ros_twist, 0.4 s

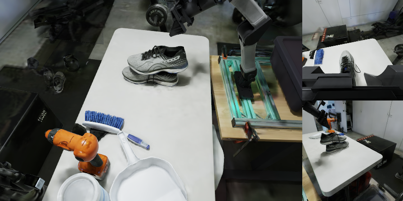R 436 32 278, 76 -19 -63, -28 -96 -5, 73. Camera 503 759 768, 2 -58 -81, -100 -5 1

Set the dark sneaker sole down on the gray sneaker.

twist: {linear: {x: 0.001, y: 0.000, z: -0.002}, angular: {x: 0.00, y: 0.00, z: 0.00}}
gripper: {position: 0.074}
